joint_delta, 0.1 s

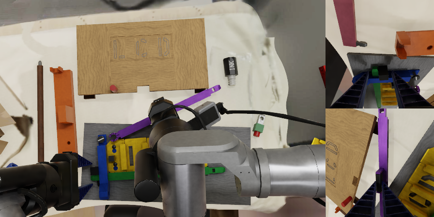R joints -67 -33 79 -110 -35 81 71, 356 -21 62, 42 1 -91, -83 -41 -38, 14. L joints -9 59 -38 -125 55 66 -53, 210 165 15, 2 -30 -96, 100 7 0, 49. Camera 304 1 749, 10 -3 -100, 0 -100 3

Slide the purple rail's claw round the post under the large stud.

R503501502505504498502486 L499491494508492497502501
